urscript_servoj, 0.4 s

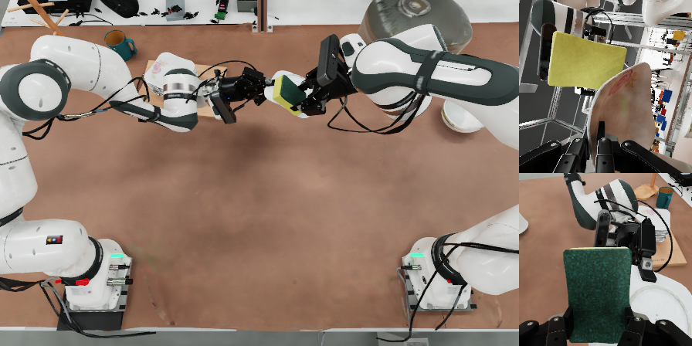R joints 34 -12 8 -138 65 149 -88, 391 -83 327, 12 71 -69, 99 -16 0, 54. L joints 4 50 -41 -106 -98 104 -126, 469 -33 290, -14 -92 37, -26 -32 -91, 10. Camera -92 7 1032, 36 1 -93, 0 -100 -1
servoj([0.5986, -0.2129, 0.1368, -2.4064, 1.1288, 2.5937, -1.5435]) # right
rq_move(100) # right
servoj([0.0670, 0.8759, -0.7071, -1.8461, -1.7179, 1.8082, -2.1997]) # left
rq_move(227) # left

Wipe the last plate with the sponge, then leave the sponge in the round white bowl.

servoj([0.5309, -0.0440, 0.0697, -2.2464, 1.0712, 2.5173, -1.6097]) # right
rq_move(217) # right
servoj([0.0661, 0.8765, -0.7080, -1.8490, -1.7207, 1.8015, -2.0690]) # left
rq_move(255) # left
